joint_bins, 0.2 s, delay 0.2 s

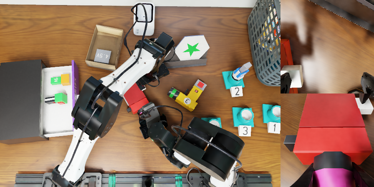R joints 54 113 17 64 21 13, 255 5 14, 76 44 -48, 51 -86 1, 37. L joints -35 132 109 -62 2 -66, 377 -21 53, 5 -6 -100, 49 -87 8, 77. Camera 26 34 900, 33 -2 -94, 0 -100 2

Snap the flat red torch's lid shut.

132 117 121 124 132 131 151 127 119 136 111 128 127 202
